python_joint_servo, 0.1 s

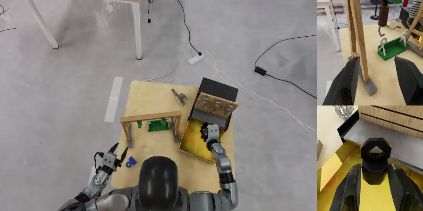R joints -18 -44 -4 -15 48 43 2, 348 -215 95, 85 20 -49, 21 -98 -4, 28. L joints 62 77 14 -41 -50 -35 7, 206 182 161, 91 -38 -18, -39 -92 1, 42. Camera 9 22 1073, 42 1 -91, 7 -100 2
right.servo_j([-0.313, -0.770, -0.072, -0.263, 0.842, 0.752, 0.037])
right.gripper.move(0.028)
left.servo_j([1.077, 1.344, 0.248, -0.721, -0.879, -0.606, 0.119])
left.gripper.move(0.042)

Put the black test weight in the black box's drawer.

right.servo_j([-0.311, -0.783, -0.022, -0.218, 0.788, 0.684, 0.124])
right.gripper.move(0.000)
